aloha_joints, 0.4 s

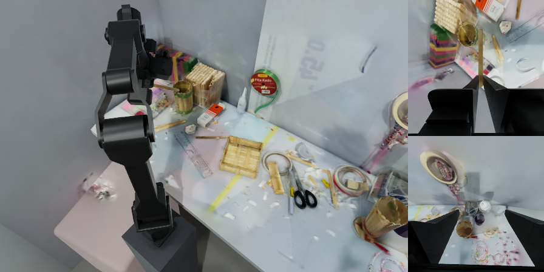R joints 0 71 74 -43 1 0, 359 -250 286, 77 -1 -64, 0 -100 2, 86. L joints 48 89 83 -56 5 101, 264 520 200, 37 28 -88, -73 -51 -47, 6. Camera -124 3 699, 50 39 -77, 62 -79 0
[0.831, 1.556, 1.440, -0.974, 0.086, 1.770, 0.07, 0.000, 1.233, 1.290, -0.751, 0.015, -0.003, 1.00]

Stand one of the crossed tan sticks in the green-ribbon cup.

[0.626, 1.579, 1.532, -0.834, -0.153, 2.317, 0.00, 0.000, 1.233, 1.290, -0.751, 0.015, -0.003, 1.00]
